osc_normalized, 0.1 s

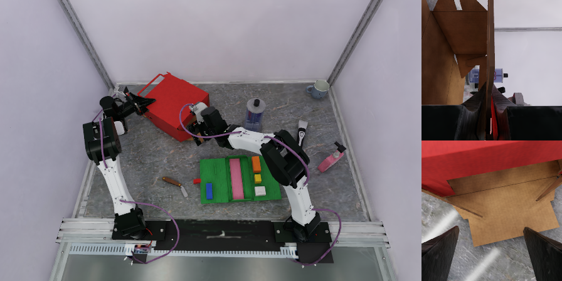R 411 79 67, 60 54 -59, 67 -74 1, 85. L 539 301 125, 66 -75 -1, -1 -2 100, 2. Camera -153 -5 970, 50 4 -87, 2 -100 -4

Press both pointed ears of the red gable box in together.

[0.004, 0.005, -0.013, -0.006, -0.002, 0.001, -1.00, 0.000, 0.000, 0.000, 0.000, 0.000, 0.000, 1.00]
